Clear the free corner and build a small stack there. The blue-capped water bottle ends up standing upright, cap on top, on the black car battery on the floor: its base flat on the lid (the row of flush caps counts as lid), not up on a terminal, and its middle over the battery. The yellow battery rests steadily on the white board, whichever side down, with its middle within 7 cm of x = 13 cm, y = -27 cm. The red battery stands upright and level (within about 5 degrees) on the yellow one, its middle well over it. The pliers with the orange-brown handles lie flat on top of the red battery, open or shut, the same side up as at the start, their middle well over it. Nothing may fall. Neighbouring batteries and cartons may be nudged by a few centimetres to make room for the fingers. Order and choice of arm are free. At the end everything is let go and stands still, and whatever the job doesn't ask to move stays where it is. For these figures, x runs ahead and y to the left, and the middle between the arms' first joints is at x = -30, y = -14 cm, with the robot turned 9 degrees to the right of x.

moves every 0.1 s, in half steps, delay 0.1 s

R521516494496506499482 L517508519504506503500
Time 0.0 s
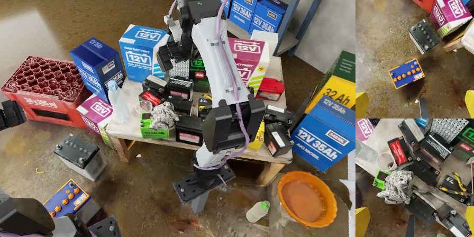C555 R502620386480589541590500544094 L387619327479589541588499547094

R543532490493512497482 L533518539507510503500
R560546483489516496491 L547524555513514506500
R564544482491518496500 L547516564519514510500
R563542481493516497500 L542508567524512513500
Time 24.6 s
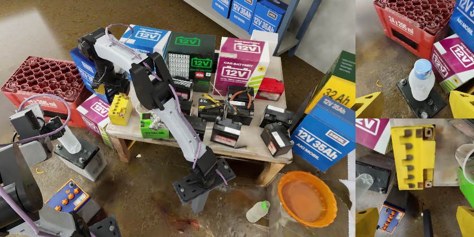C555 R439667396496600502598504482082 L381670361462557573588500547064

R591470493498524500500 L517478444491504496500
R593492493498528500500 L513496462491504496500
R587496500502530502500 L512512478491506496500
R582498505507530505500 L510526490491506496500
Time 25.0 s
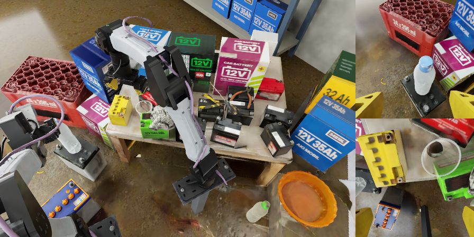C555 R455661394499600499595501470088 L382663354461556573588500547064

R580498507509530508500 L507526493491504496500
R580498507509530508500 L505518497494504499500
R578498508511530508500 L502516498
R580500509509530506500 L502512498
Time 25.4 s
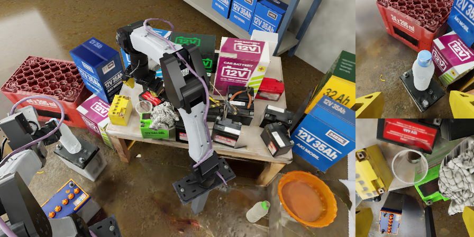C555 R470661393497600501590503456088 L383664353463558572589500546064

R580502507509528506500 L500512500
R582502507509528506500 L500508500
R582504505509528504500
R582504505507528503500
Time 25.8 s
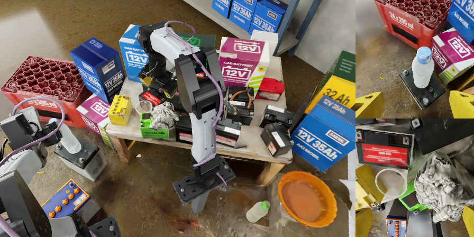C555 R484660394496600505581506442088 L383666353464560572589500545064

R582504505507528503500
R585506504507528503500 L498496502
R585506502507528503500
R583506501508526501500
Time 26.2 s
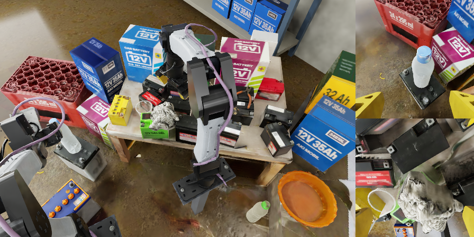C555 R499660394495600508571509430088 L383666353464560572589500545064

R583506503508524501500
R583508503508522501500
R585508504508520501500
R584508506508520501500
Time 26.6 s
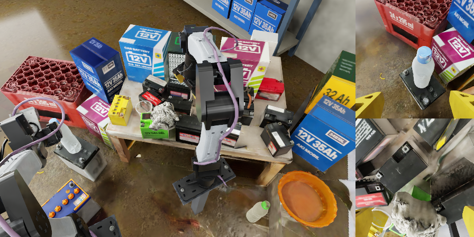C555 R513660394496599511558512419088 L383666353464560572589500545064

R584508506508518501500
R582510505506518501500
R582512505506516501500
R582512505506516501500
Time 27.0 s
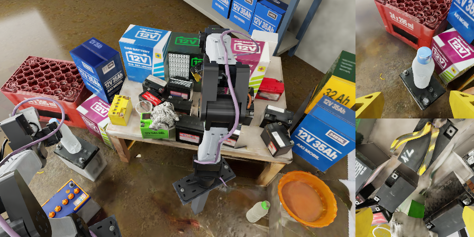C555 R528660395497599514546514412088 L383666353464559572589500545064

R584512508506516501500
R584516508506514501500
R583518511506514501500
R585518516504514501500
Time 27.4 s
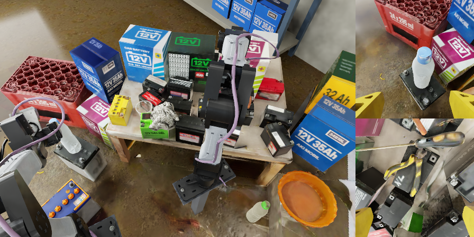C555 R543660394498599517535516408088 L383666353464559572589500545064

R586516520506514501500
R589512523508514501500
R589510523508514500500
R589510523508514500500
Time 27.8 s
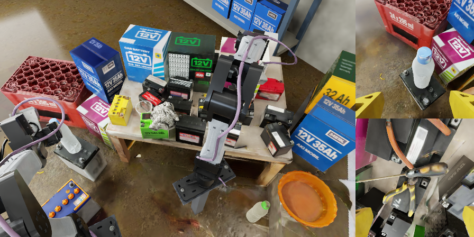C555 R557662394499598518524517404088 L383666353464559572589500545064

R589512523506514499500
R592512521506516499500
R592514519506516499500
R592514519506516499500
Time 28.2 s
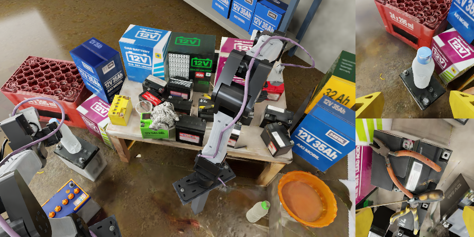C555 R571663396501598520513519403088 L383666353464559572589500545064

R592514517506516499500
R592514519506516499500
R592514517506518501500
R590518521506518501500
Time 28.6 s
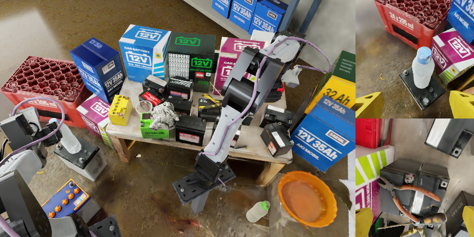C555 R586663397503597522502522402088 L383666353464559572589500545064

R587524522506518501500
R580532531504518503500
R574538540504518503500
R563546554502518502500
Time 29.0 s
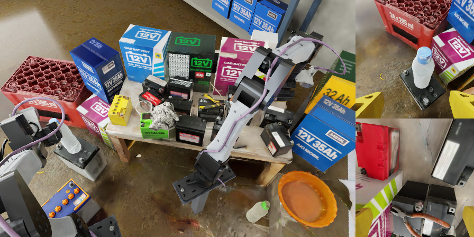C555 R600665401506597525494525403088 L383666353464559572589500545064

R552552561501518504500
R538556570499516504500
R528558570499514504500
R510548553497508504500
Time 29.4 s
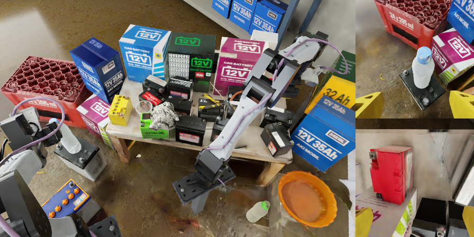C555 R610670410508596526485527405088 L383666353464559572589500545064

R501544547497506504500
R502542541496506501500
R508540544498506500500
R506544536496506501500
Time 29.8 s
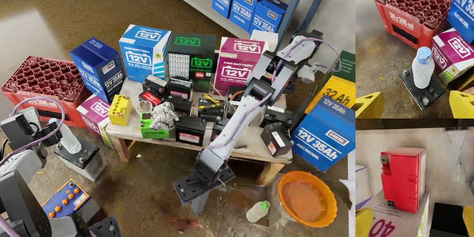C555 R611674418508596527483528406088 L383666353464559572589500545064

R503542529494504501500
R502540523494504501500
R503536519494504501500
R501536516494504501500
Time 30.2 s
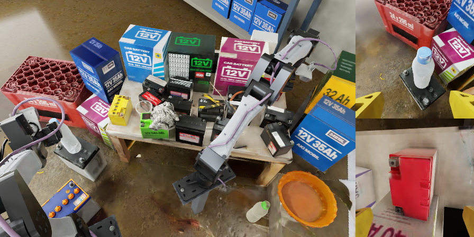C555 R612676423508596527482528406088 L383666353464559572589500545064

R501536516494504501500
R501538516494504501500
R501538516494502501500
R500536512
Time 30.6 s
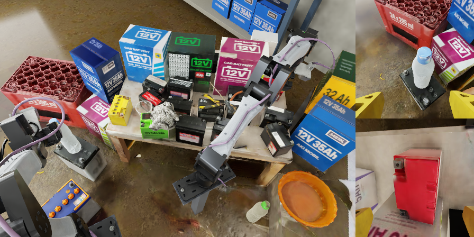C555 R612678426508596527481528406088 L383666353464559572589500545064

R497532506494502501500
R496530501494502501500
R498528502
R498528502
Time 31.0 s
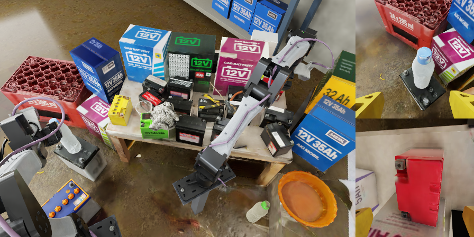C555 R612678427508596527480528406088 L383666353464559572589500545064

R498528502
R498528502
R500526502
R502520500
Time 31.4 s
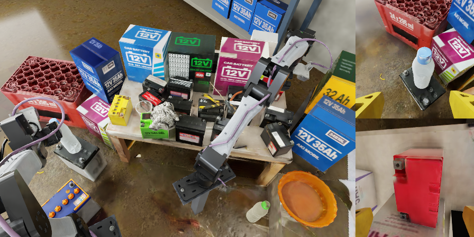C555 R612680427508596525480526406088 L383666353464559572589500545064

R504512501
hold
R502496500
R502496500
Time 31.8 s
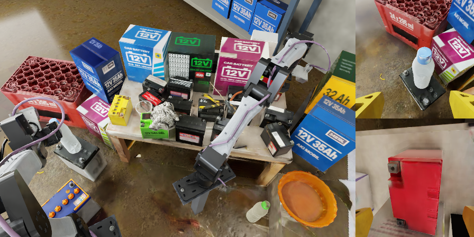C555 R612682427508597524480525405088 L383666353464559572589500545064

hold
R500496500
R500496500
R500496500
R500496500
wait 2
R491508502
R483522505
R482528507
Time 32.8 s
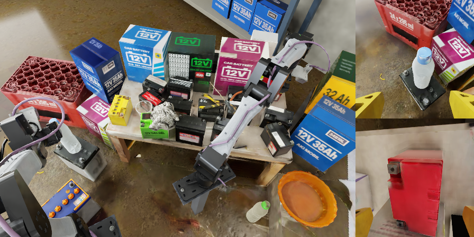C555 R611685427507597523479524405088 L383666353464559572589500545064

R491506517507498495500
R507480530512498488500
R507486526510498492500
R505486517507498493500
